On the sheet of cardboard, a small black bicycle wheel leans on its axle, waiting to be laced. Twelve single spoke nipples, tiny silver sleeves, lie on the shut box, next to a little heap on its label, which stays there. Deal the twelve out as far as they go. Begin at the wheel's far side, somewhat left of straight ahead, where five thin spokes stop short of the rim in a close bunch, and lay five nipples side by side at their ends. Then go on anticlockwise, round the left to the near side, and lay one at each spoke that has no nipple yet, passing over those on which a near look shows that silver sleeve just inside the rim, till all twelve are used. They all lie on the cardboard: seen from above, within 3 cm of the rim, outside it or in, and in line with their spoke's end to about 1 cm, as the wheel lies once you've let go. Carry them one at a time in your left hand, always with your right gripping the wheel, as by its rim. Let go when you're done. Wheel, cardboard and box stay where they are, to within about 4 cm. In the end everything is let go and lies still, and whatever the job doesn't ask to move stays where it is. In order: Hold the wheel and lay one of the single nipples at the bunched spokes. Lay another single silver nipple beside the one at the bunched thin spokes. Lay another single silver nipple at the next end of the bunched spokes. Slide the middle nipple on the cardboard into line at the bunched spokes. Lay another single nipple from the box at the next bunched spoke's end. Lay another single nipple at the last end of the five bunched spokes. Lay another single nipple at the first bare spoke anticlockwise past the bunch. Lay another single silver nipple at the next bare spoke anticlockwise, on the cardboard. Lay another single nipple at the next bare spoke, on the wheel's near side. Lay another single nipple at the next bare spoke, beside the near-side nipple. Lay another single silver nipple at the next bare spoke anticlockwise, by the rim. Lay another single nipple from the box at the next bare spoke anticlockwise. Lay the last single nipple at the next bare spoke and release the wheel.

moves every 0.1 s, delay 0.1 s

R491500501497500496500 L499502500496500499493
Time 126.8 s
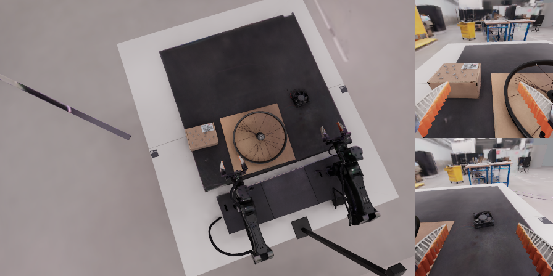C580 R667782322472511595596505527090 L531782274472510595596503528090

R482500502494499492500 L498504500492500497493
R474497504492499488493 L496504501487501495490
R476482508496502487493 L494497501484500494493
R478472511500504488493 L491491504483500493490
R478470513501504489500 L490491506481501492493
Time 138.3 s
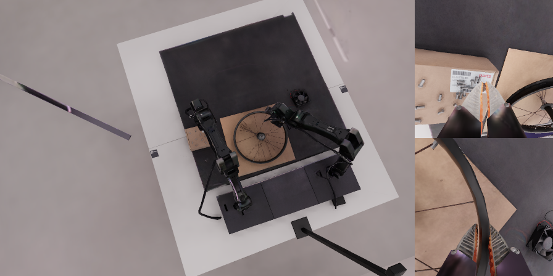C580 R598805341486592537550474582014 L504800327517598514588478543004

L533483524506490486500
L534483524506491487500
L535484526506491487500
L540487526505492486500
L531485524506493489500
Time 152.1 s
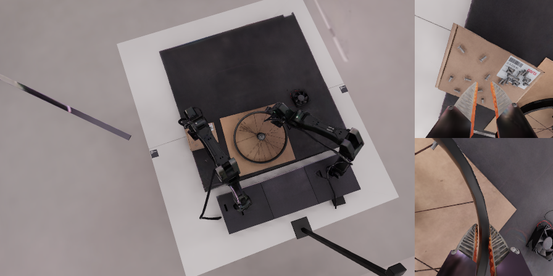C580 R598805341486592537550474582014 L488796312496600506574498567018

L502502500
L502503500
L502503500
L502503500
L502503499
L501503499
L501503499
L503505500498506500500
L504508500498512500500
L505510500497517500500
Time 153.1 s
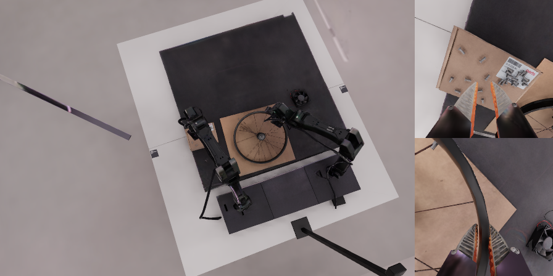C580 R598805341486592537551474582014 L488796312496600507576498565018

L506513500496520499500
L506515499495522499500
L506518499495522499500
L507520498494523498500
L507523498494523498500
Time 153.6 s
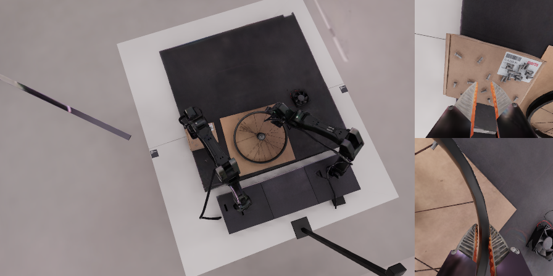C580 R598805341486592537551474582014 L488796312496600507588500548018

L508525498493523498500
L508525498493523497500
L508526498493524497500
L508526498493524497500
L508525498494518497500
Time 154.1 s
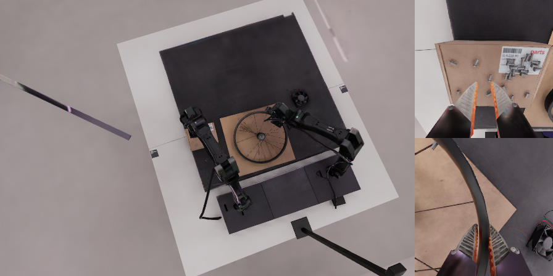C580 R598805341486592537551474582014 L488799312498600504597501524018

L508524498494512497500
L508522498495507497500
L509523497494505497495
L509524497494503496495
L508524497494503496500
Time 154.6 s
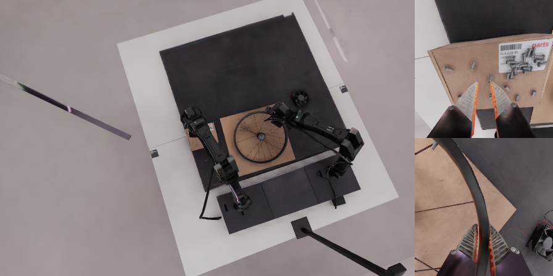C580 R598805341486592537551474582014 L489801312499600503599501514015

L508524497494502496500
L508520498495502497500
L508517498496502497500
L508515498496502498500
L508515498496502498500
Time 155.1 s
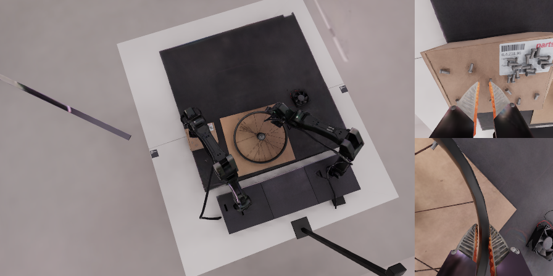C580 R598805341486592537551474582014 L489803311500600501599500513014

L508516498496502498500
L507514498497502498500
L504511499497501498500
L501506499
L501505499
